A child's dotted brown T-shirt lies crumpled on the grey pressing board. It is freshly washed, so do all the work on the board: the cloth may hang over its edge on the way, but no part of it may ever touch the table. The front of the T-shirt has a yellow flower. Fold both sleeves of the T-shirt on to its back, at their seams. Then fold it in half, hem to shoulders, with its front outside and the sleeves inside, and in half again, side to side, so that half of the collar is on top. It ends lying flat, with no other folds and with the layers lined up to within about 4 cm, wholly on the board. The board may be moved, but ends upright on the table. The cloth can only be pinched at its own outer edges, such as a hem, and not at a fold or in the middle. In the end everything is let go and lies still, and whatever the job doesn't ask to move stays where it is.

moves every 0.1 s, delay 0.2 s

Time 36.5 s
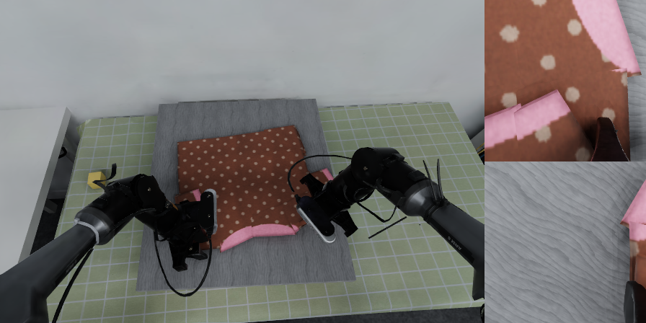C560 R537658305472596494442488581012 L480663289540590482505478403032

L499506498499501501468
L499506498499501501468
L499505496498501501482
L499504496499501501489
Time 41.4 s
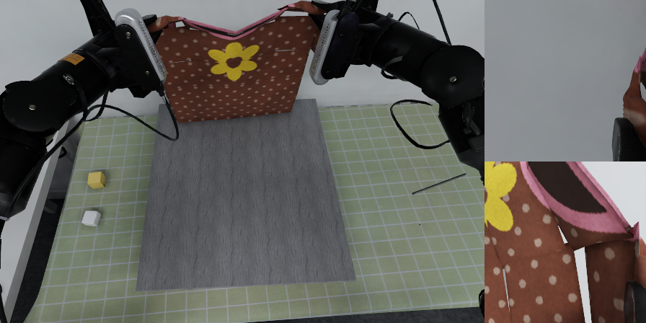C560 R528569360447517583516406530012 L467571354541515590522594474012

L499496498
L499497498
L500498498
hold
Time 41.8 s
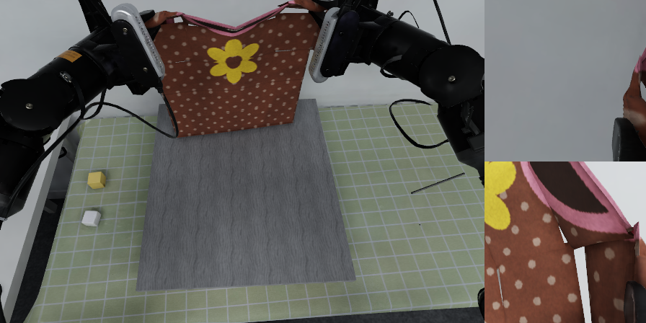C560 R528568360447516583517406529012 L467569354541514590522594475012

hold
hold
hold
hold
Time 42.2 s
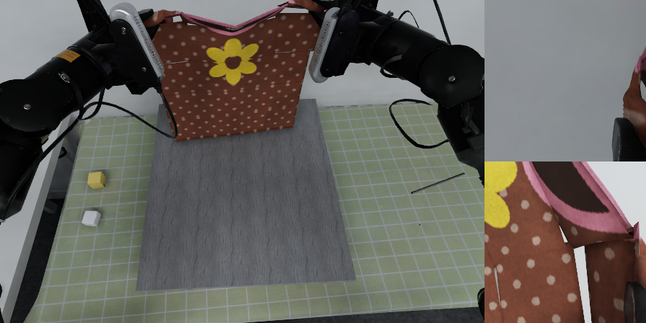C560 R528568360447516583516406529012 L466569353541514590522595476012

hold
hold
hold
hold
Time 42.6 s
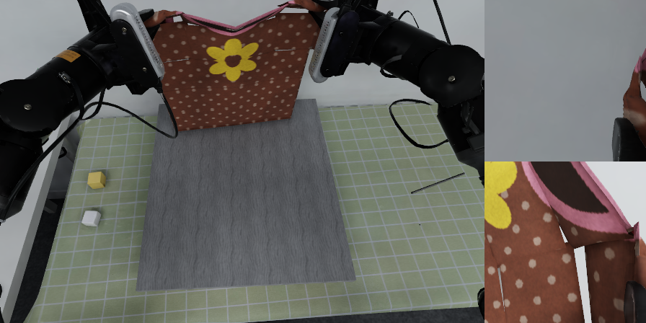C560 R528568360447516583516406529012 L467569353541514590522595476012

hold
hold
hold
hold
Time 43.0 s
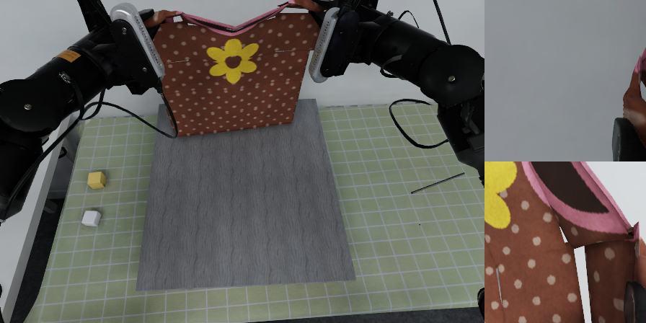C560 R528568360447516583516406529012 L467569353541514590522595476012

hold
hold
hold
hold
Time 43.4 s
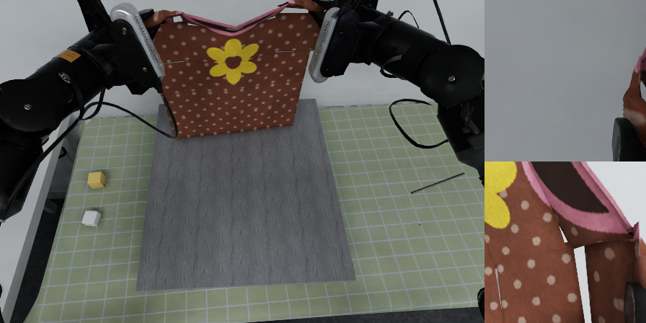C560 R528568360447516583516406529012 L467569353541514590522595476012

hold
hold
hold
hold
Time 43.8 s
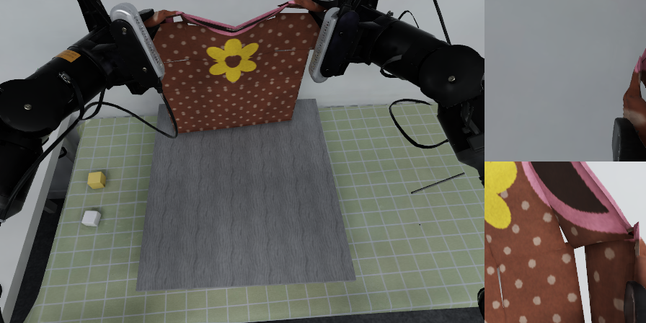C560 R528568360447516583516406529012 L467569353541513590522595476012

hold
hold
hold
hold
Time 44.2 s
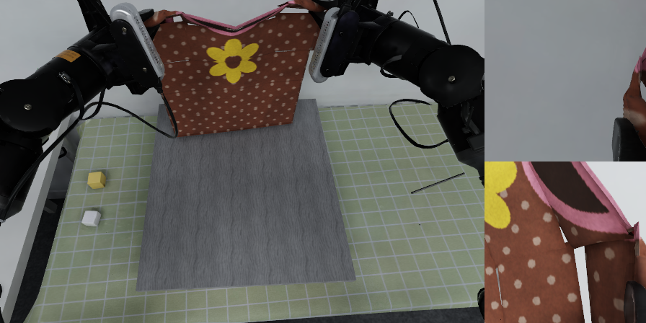C560 R528568360447516583516406529012 L467569353541513590522595476012

hold
hold
hold
hold
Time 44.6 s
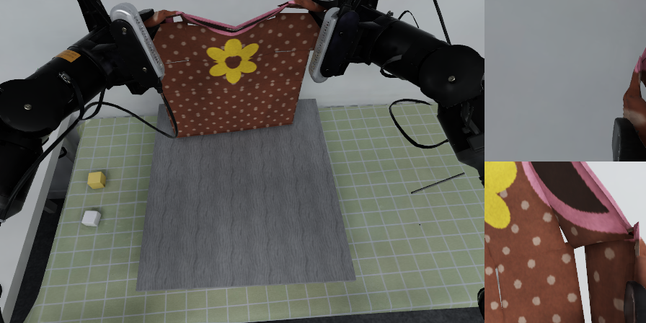C560 R528568360447516583516406529012 L467569353541513590522595476012

hold
hold
hold
hold
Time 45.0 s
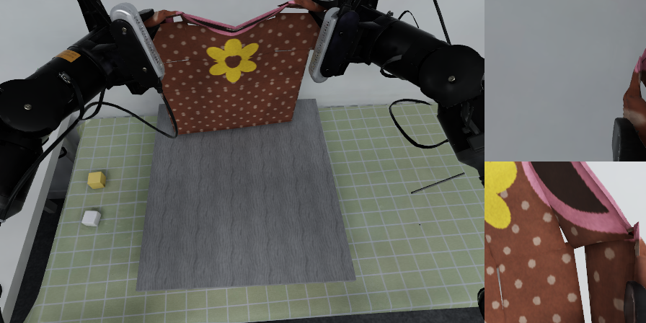C560 R528568360447516583516406529012 L467569353541513590522595476012

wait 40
R502504485495498499490 L502505486495502499490
R504509471490496498490 L504509472490504499490
R504511467488496498490 L505511468488504499490
R508514463487496497490 L507515465486505500490
R510518462485497497490 L508519463485505500490
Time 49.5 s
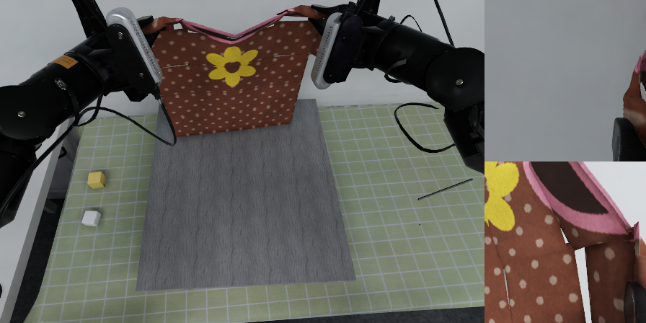C560 R528569355444521580515407534012 L467569349542517589523593471012

R511521464485497496490 L508521464485505500490
R511523463485498496490 L509524463485504500490
R512526462485498496490 L509526462484504500490
R512526463485498496490 L509526464485504501490
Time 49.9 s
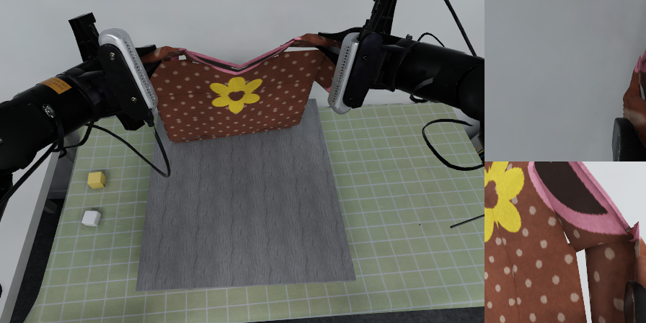C560 R530573343441533574511413548012 L469573337546529584522588458012

R512527464485498496490 L509527464485504501490
R512529463485498496490 L510529464485504501490
R512529465486498496490 L509529465485503501490
R513531465486498495490 L509531466485503500490
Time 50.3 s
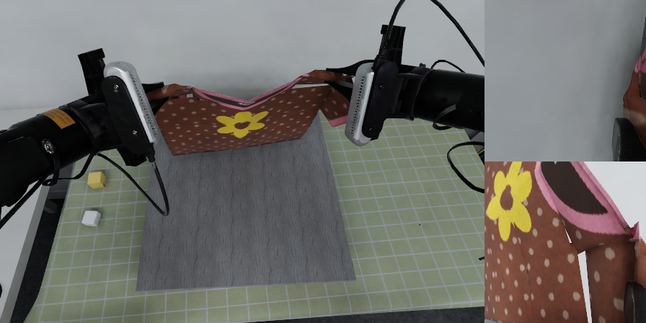C560 R533580331441546566506421560012 L472580325549541577521580444012

R513533465486497495490 L509532466485503500490
R512532467487497496490 L509531468486503501490
R512534469487497496490 L509533468485503501490
R510534471487496496490 L509535470485502501490
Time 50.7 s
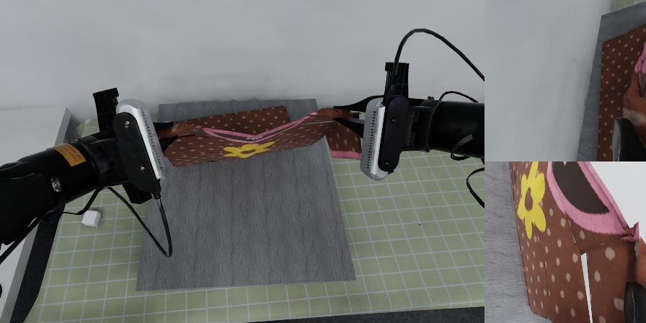C560 R537588321441557557501430571012 L475589314551551569519571433012

R509533473487496496490 L508534472486502501490
R506524480490497497490 L505525480490502501490
R505521484492497498490 L504522484491501501490
R505520486493497499490 L504520486492501501490
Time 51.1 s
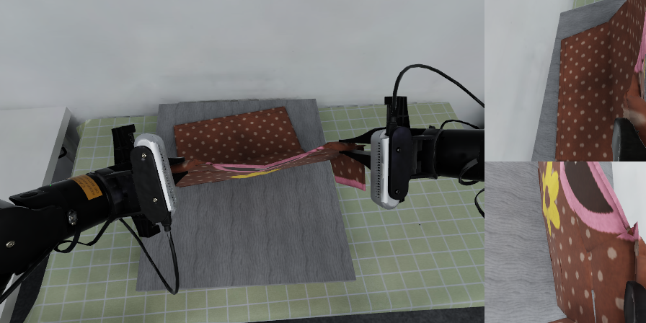C560 R540599312442567546495440580012 L478599304552561560518561422012

R505520487493497499490 L504520486492501500490
R504518488493497499490 L503518488493501501490
R503515489494498499490 L502516490494501501490
R503513490495498499490 L502513491494501501490
